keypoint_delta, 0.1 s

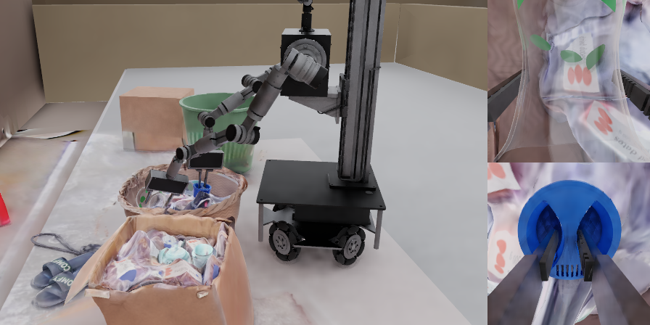R -191 848 1995, -13 99 -4, 93 14 34, 19. L -371 855 1840, -42 84 34, 89 31 33, 84. Base. Camera 1103, 0 34 94, 100 0 0

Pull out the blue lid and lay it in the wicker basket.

R501501501489498496510502504 L501501501509502504494498499 B500500500
